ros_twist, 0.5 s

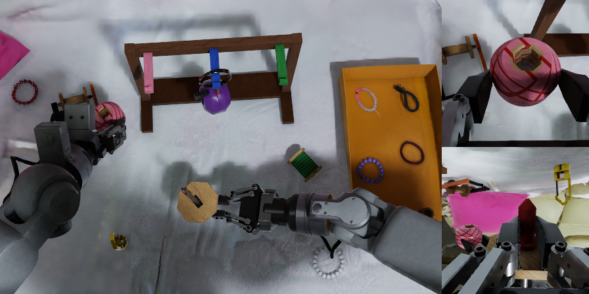R 401 91 99, 8 94 -33, -100 8 -2, 16. L 541 282 161, 70 -11 -70, 2 -98 17, 62. Camera 146 40 1229, 32 2 -95, 7 -100 0

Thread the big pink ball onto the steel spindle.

right_twist: {linear: {x: 0.000, y: 0.000, z: 0.000}, angular: {x: 0.00, y: 0.00, z: 0.00}}
right_gripper: {position: 0.000}
left_twist: {linear: {x: -0.192, y: -0.097, z: 0.069}, angular: {x: -0.11, y: -0.07, z: -0.27}}
left_gripper: {position: 0.021}
